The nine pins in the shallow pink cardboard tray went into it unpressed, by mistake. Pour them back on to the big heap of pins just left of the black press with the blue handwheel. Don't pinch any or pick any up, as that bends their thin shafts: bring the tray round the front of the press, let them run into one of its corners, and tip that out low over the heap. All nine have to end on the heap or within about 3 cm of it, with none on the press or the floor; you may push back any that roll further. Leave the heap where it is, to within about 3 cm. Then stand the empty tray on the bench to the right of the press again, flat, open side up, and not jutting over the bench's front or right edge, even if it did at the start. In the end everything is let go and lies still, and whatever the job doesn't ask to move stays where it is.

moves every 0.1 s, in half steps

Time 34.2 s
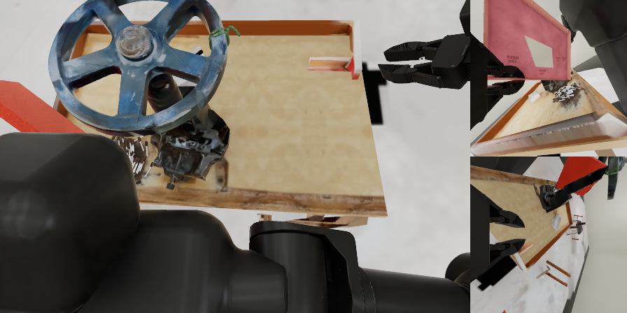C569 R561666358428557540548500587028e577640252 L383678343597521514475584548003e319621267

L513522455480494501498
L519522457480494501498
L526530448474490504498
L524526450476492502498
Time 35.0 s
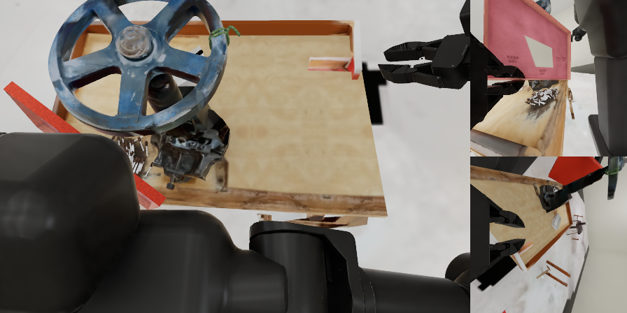C569 R561666358428557540548500587028e577640252 L393688326594530519467593518003e317621255

L549522454480492503498
L543516461484494501498
L545512463486496501498
L555514462484496503498
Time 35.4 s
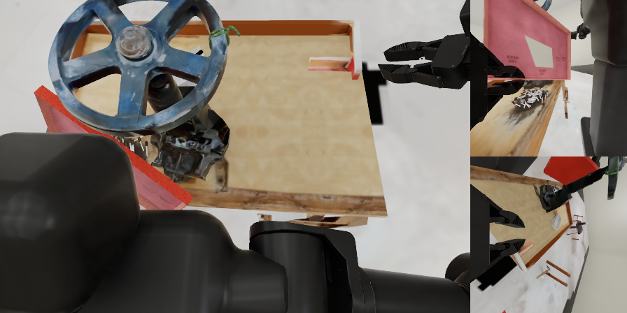C569 R561666358428557540548500587028e577640252 L403691319592534520464593506003e317621252

L555512460484498503498
L556508464488502503498
L562506463490504503498
L567504459490504503498
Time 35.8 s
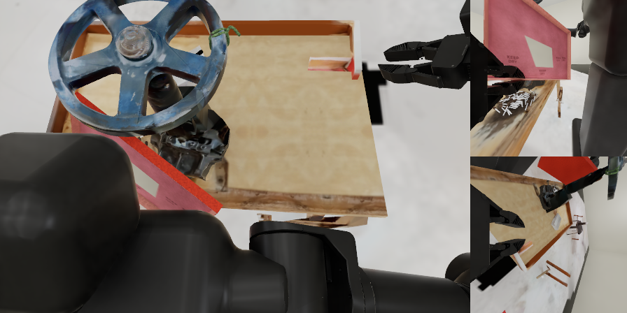C569 R561666358428557540548500587028e577640252 L414693313591539517461592498003e317621253

L569500461492506503498
L572496465494510500498
L572494467496512500498
L544498477498508500498
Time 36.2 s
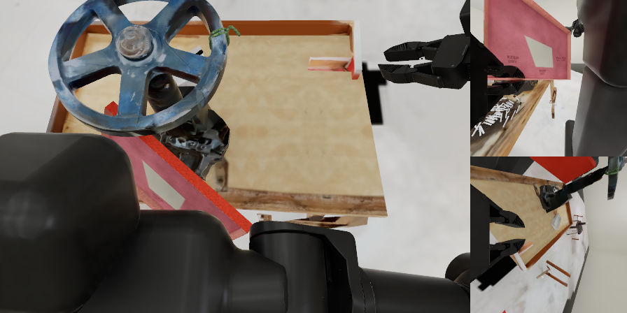C569 R561666358428557540548500587028e577640252 L427693307591541510459591498003e318623259

L545496481498508500498
L559498482498508502498
L574494475498512500498
L547496481498508500498
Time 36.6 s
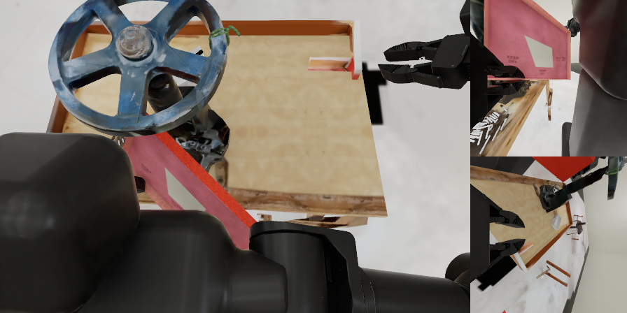C569 R561666358428557540548500587028e577640252 L438692304591542505458591499003e319625267

L545498487498506500498e510524529
L561500490496506500498e517534543
L577496484496508498498
L575498489496508500498
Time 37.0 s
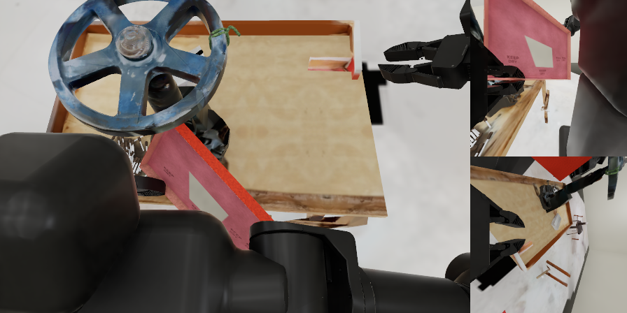C569 R561666358428557540548500587028e577640252 L450692302591543500457591499003e323630277

L576496493496506500498
L574496497496504500498
L572500499494502500498
L572500503494500500498
